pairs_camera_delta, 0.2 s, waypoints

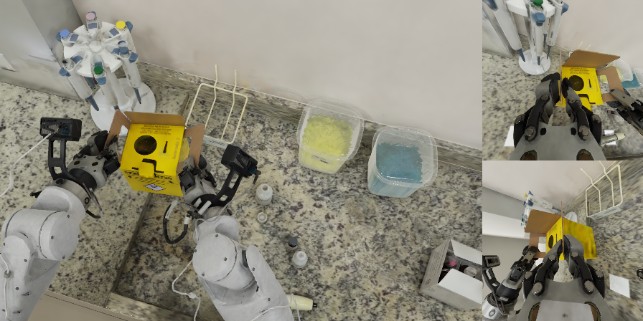R -101 0 1003, -31 -71 63, 56 40 73, 2. L -253 -36 994, 28 -63 72, 94 4 -34, 2. Camera 1146, 0 -38 -92

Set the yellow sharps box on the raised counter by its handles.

R: position x=-48 y=+23 z=-6 rotation rx=+0.2 ry=-1.7 rz=-3.4 grip=-2 | L: position x=-55 y=+34 z=-7 rotation rx=-0.6 ry=+2.4 rz=-5.6 grip=-2
